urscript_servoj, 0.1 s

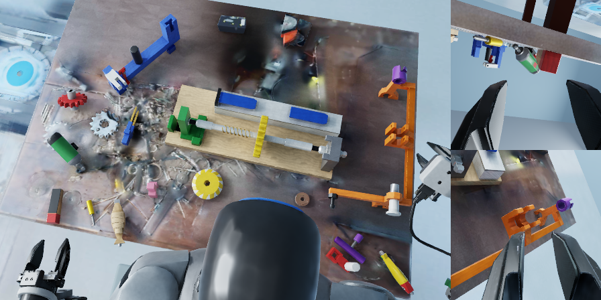R joints -3 -54 -32 -10 7 4 70, 287 -266 157, 72 46 -52, 69 -37 62, 23. L joints 64 32 29 17 105 24 61, 14 382 32, 93 11 -34, -20 95 -25, 49. Camera -1 41 859, 31 6 -95, 19 -98 0
servoj([-0.0471, -0.9380, -0.5561, -0.1750, 0.1264, 0.0672, 1.2170]) # right
rq_move(184) # right
servoj([1.1181, 0.5571, 0.5082, 0.2988, 1.8268, 0.4211, 1.0623]) # left
rq_move(102) # left

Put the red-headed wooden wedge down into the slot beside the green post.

rq_move(185) # right
servoj([1.1033, 0.5770, 0.4912, 0.3611, 1.8543, 0.5020, 1.0635]) # left
rq_move(98) # left
